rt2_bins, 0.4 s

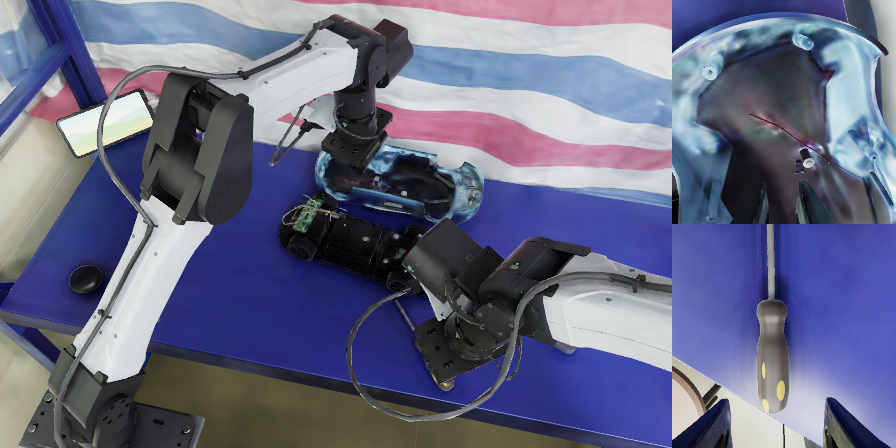R 166 -83 68, 15 10 -98, 59 -80 1, 47. L 456 81 71, 14 -7 -99, 91 -37 16, 16. Camera -121 9 698, 58 11 -81, 20 -98 1

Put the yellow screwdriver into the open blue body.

0 128 128 128 128 128 128 134 113 145 134 131 129 119 198
